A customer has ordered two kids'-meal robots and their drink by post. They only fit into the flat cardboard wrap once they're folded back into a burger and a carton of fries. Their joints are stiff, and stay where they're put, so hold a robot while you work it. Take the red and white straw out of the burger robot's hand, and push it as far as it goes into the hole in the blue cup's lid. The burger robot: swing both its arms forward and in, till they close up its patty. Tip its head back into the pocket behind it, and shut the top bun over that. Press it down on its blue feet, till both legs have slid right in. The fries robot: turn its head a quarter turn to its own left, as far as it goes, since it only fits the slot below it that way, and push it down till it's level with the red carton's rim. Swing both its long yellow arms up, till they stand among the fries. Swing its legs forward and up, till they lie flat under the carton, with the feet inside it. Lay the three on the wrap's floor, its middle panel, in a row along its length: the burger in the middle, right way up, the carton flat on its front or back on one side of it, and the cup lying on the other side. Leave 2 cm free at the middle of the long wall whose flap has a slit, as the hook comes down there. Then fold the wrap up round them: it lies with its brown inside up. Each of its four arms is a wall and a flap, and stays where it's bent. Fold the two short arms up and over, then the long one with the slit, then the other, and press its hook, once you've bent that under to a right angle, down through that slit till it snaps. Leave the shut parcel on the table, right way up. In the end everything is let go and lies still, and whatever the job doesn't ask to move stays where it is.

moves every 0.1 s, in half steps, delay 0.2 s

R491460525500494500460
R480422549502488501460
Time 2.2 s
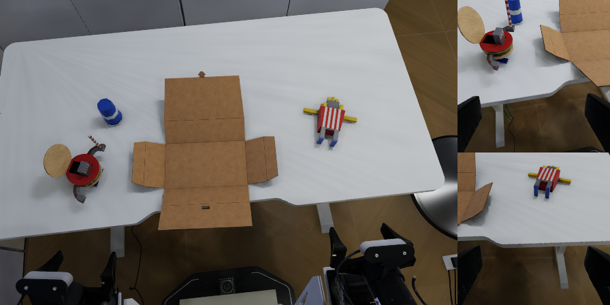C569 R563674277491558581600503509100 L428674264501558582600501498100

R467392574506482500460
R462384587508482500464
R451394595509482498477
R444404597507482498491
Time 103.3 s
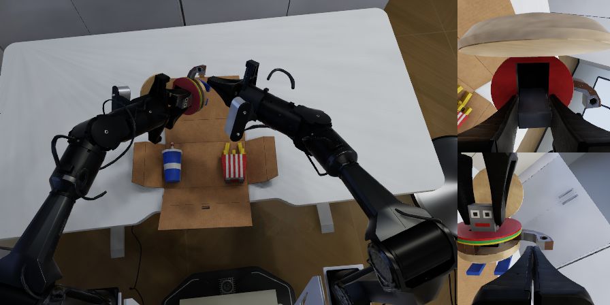C569 R489644350417513555523419554000 L475657343553556564522419554028

R511480522
R483508518
R460514526
R447516533
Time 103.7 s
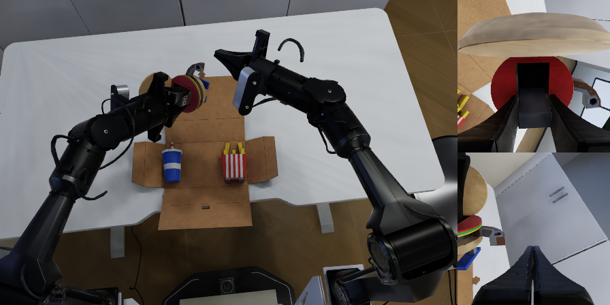C569 R492637356418515556523419555000 L474656343552556564522418553028

R441516536
R463508529
R485500519499506502500
R498506501499506502500
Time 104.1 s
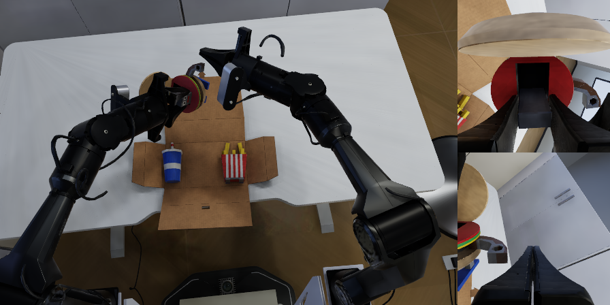C569 R483641360417516553521420556000 L474657343552556564522418553028

R501514488
R505524481
R509522474
R514514471
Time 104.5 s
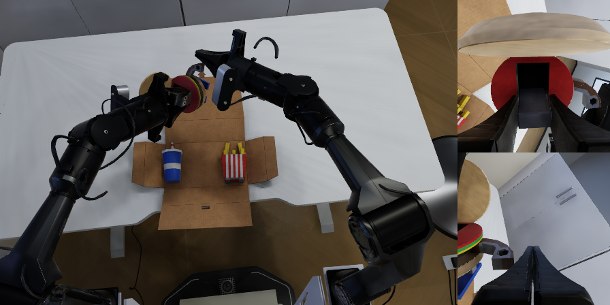C569 R482644359418516554522420556000 L474657343552556564522418554028

R517514467 L500494500
R516518465 L502494501
R512522464 L502494501
R504526464 L500494500
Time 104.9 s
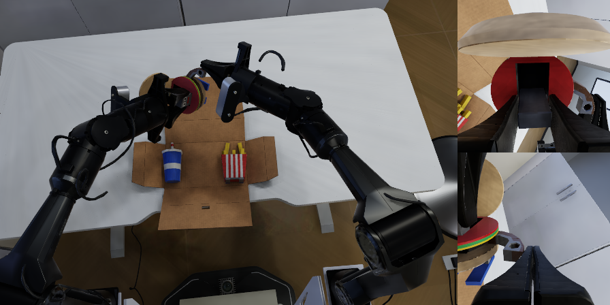C569 R485647355419516556523420555000 L474657343552557564522419554028

R497528466 L500494500
R487532472 L502496501
R480534474 L502496501
R473534478 L502496501
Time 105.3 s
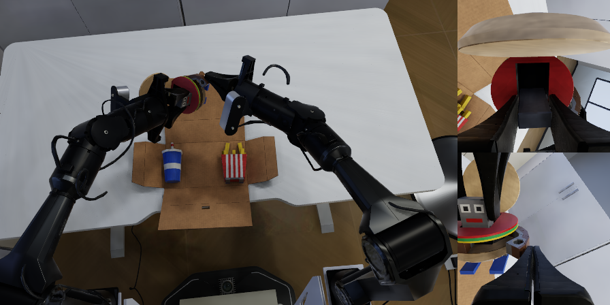C569 R486651351419515557524420555000 L474657343552556564522419554028

R467534483 L500496500
R474528489
R483524493 L504498499
R489518493 L507500498
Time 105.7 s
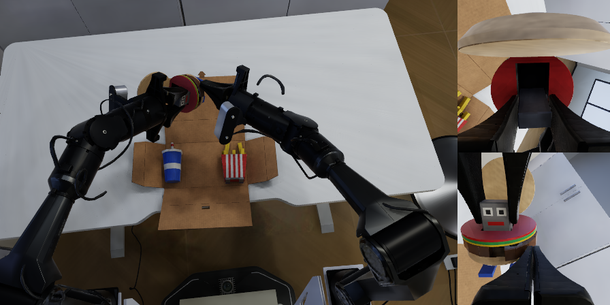C569 R483654349419514557524419553000 L473657344551556565521418553028

R493516496 L507502496
R503514488 L505502495
R515512481 L505502495
R527508476 L505502495
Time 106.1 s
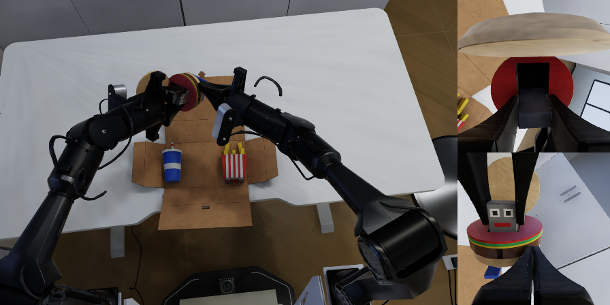C569 R483654348419514557524419553000 L473656344551556565521418553028

R532500475 L503502497
R524494480
R515498481500498500540 L496504501
R511500482501500502540 L493506502
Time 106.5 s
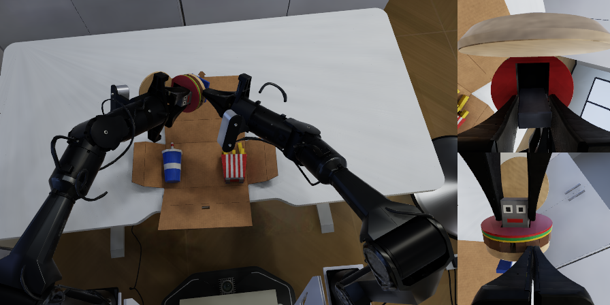C569 R486656345419516556522420556000 L475656343553555565522418553028

R509502482501500502540 L493506502
R509500484504500501540 L495506503
R507496483503500503540 L498506501
R505494483503500503539 L498506501
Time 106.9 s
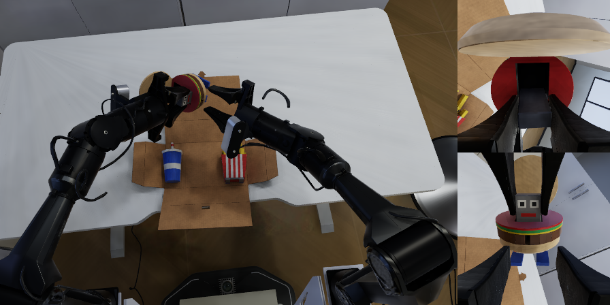C569 R487659342419517555521420556060 L475656343553555564522418553028

R504496485503502503522 L498506501
R505492489503502503508 L498504501
R503488490 L498504501
R502486494 L498504501
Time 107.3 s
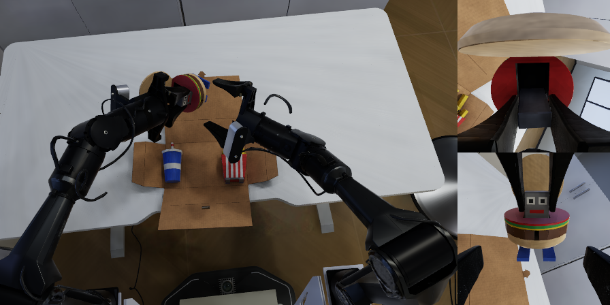C569 R488661341419517556521420556098 L475656343553555564522418553028

R502484494 L498504501
R502484494 L498504499
R502486494 L500504500
R501488496
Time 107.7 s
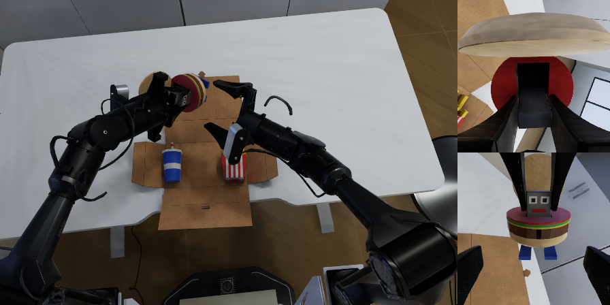C569 R488660341419517556522420556098 L474656343553555565522418553028

R501494498
hold
hold
hold
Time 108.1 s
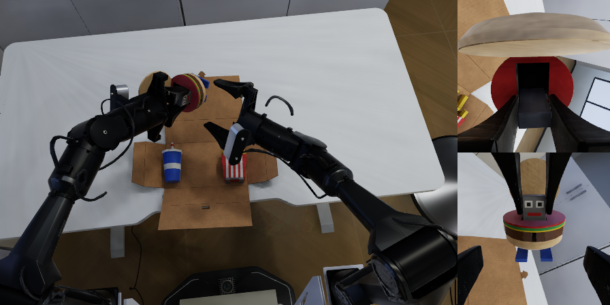C569 R488659340419516556523420555098 L474656343553555565522418553028

R478498513500498500500
R456498525502496501500
R437502541
R430512551
R441518548
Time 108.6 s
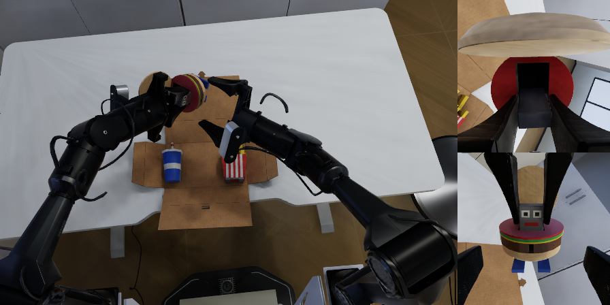C569 R482657342417513554523419554098 L474656343553555565522418553028

R455518542
R478516529
R490514520
R498512514
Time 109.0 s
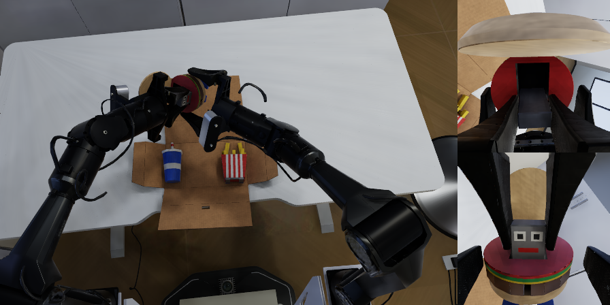C569 R474659347417513554522419554098 L474656343552556564522418553028

R499510512
R499510512499504498460
R499510512499504498460
R502508509498502499460
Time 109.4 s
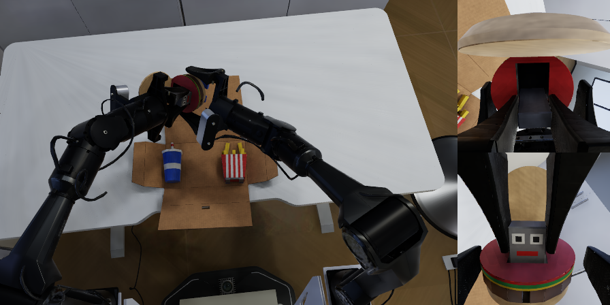C569 R473659348417514554522419555084 L474656343552555565522418553028

R502504507498502499460
R502502507498502499460
R503502505500502500460
R503502505 L502500499498502499518
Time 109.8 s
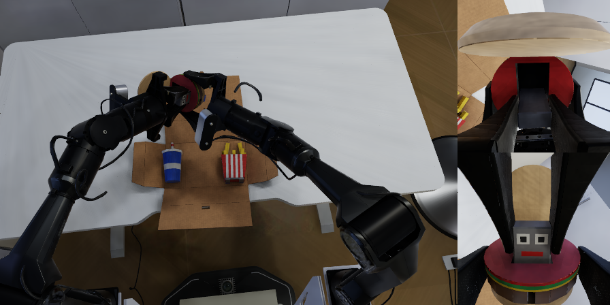C569 R473660348417514554522419555081 L474656343552556565521418553028

R503502505 L502500499498502499518
R503502503 L503500497500502500515
R501490498 L501500498
R498480493503496503490
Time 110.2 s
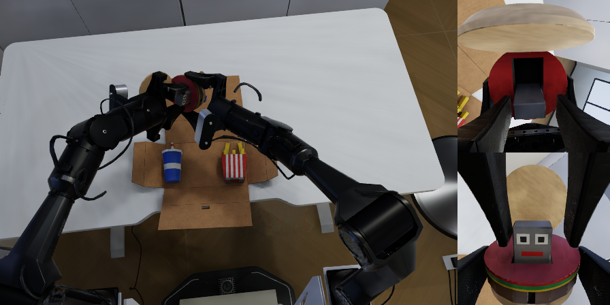C569 R474663350419517556521420556081 L474656343552556565522418553044

R496482493503496503490
R496482493503496503490
R496482493503496503490 L512496487
R498484493 L522490471498502501500
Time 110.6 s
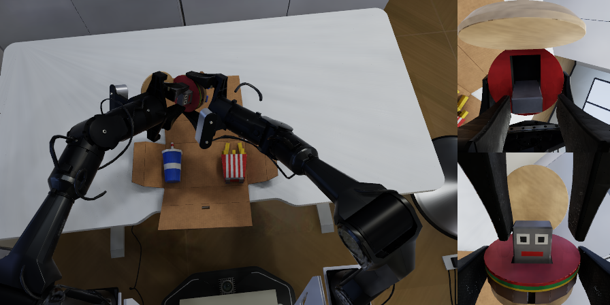C569 R474663350419517556521420556081 L474656343552555565522418553044

R497488495 L531484461
R499492498 L532482457
L521488470
L509494484
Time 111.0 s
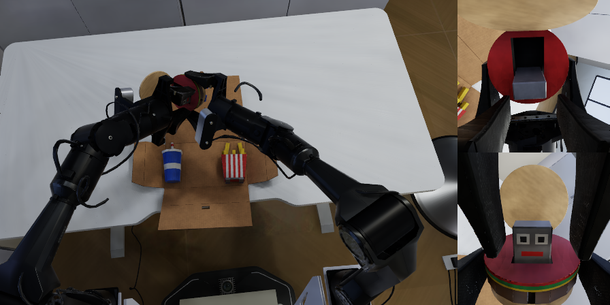C569 R473661349418515555522420555081 L479654338553556563523419553044

L499500496
hold
L496502499499498502460
L496502499499498502460
